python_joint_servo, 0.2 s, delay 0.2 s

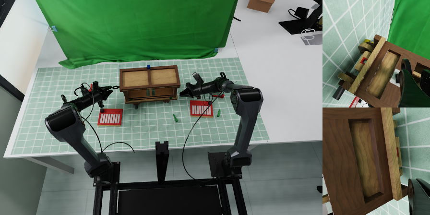R joints 3 120 -67 72 57 -40, 395 -107 64, 14 81 -58, -11 -57 -82, 0. L joints 29 104 -46 -93 62 31, 396 289 135, 68 -64 -35, 47 2 88, 17. Camera -170 45 951, 48 -3 -88, -5 -100 1
right.servo_j([0.044, 2.102, -1.176, 1.263, 0.987, -0.693])
right.gripper.move(0.000)
left.servo_j([0.499, 1.806, -0.804, -1.626, 1.083, 0.533])
left.gripper.move(0.017)

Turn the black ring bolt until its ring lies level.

left.servo_j([0.552, 1.779, -0.780, -1.579, 1.132, 0.516])
left.gripper.move(0.018)
